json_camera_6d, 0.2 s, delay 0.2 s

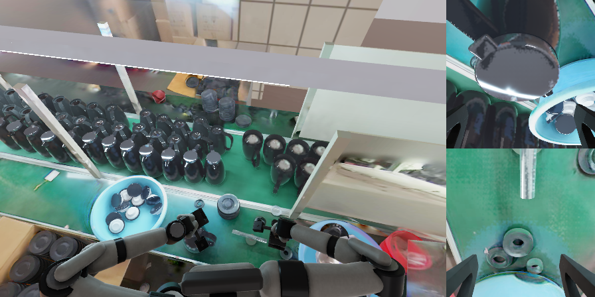R 236 408 975, 2 63 78, 29 -75 60, 69. L -142 324 925, -18 36 91, -84 42 -33, 89. Camera 1173, -1 -62 -79
{"right": {"position": [0.236, 0.408, 0.975], "rotation": [-0.958, -0.214, 0.193, 0.288, -0.747, 0.599], "gripper": 0.069}, "left": {"position": [-0.142, 0.324, 0.925], "rotation": [0.508, 0.830, -0.231, -0.843, 0.423, -0.333], "gripper": 0.089}}

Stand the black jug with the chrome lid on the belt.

{"right": {"position": [0.235, 0.402, 0.976], "rotation": [-0.959, -0.210, 0.189, 0.282, -0.756, 0.591], "gripper": 0.070}, "left": {"position": [-0.141, 0.320, 0.925], "rotation": [0.513, 0.828, -0.225, -0.840, 0.430, -0.330], "gripper": 0.089}}
